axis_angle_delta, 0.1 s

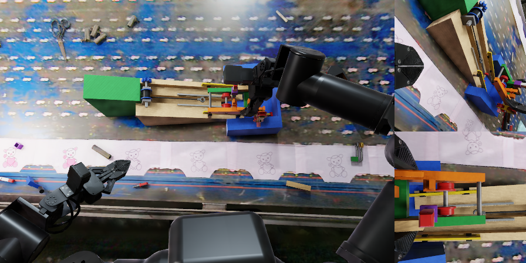R 492 -90 166, 1 30 -96, 100 0 1, 84. L 269 280 202, 53 -54 -65, -71 -70 0, 0. Camera 153 -7 1102, 24 7 -97, 1 -100 -7

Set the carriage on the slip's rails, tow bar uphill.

right position: 2.3 -0.1 -2.7; rotation: 0.16 0.15 0.97 3.2; gripper: 7.0
left position: 0.0 0.0 0.0
